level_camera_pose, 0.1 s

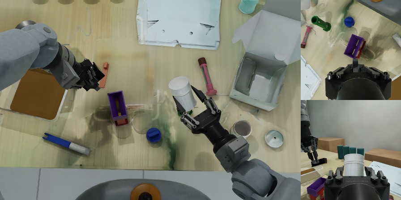R 92 1022 365, -54 17 82, 84 0 55, 57. L -161 1078 411, 32 95 4, -77 28 -57, 14. Camera 1251, 0 95 32, 100 0 0
R523755341446517582584500555057 L460769353532595504423528443014

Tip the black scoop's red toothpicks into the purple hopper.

R523755341446517582584500555016 L464769352532595505433526430000
